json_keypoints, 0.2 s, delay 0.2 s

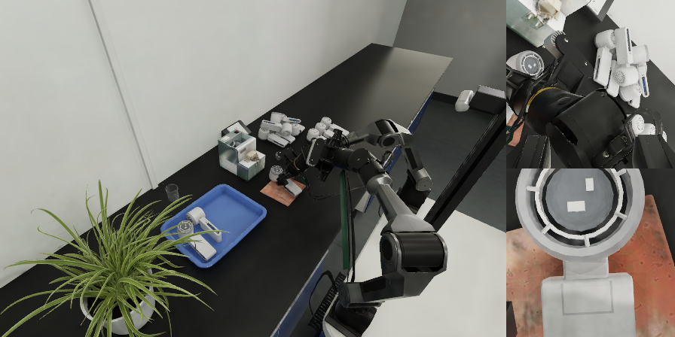R 441 -41 46, 48 -9 -87, -17 -99 2, 69. L 293 41 298, 79 -42 -45, 10 -64 76, 40. Camera 0 741 842, 48 -60 -64, -78 -62 0
{"right": {"points": [383.5, -29.7, 151.0, 448.2, 3.0, 45.4, 433.2, -85.1, 46.8]}, "left": {"points": [199.0, 91.4, 352.6, 296.2, 22.0, 320.8, 290.4, 60.2, 275.3]}}

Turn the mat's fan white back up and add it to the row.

{"right": {"points": [393.6, -27.4, 136.1, 456.6, -11.5, 32.1, 448.9, -60.9, 31.9]}, "left": {"points": [199.0, 91.4, 352.7, 296.2, 22.4, 320.4, 290.4, 59.8, 275.9]}}
